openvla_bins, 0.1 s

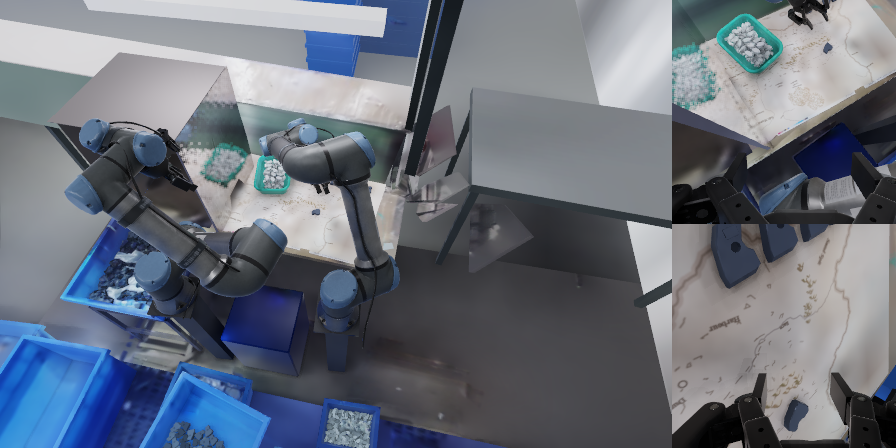R -56 -141 1554, 35 86 37, 59 11 -80, 56. L -463 -135 1103, 33 24 91, 71 58 -41, 87. Camera 1250, 0 -56 -83

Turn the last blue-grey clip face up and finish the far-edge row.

123 136 123 114 97 128 162 128 128 128 128 128 128 255
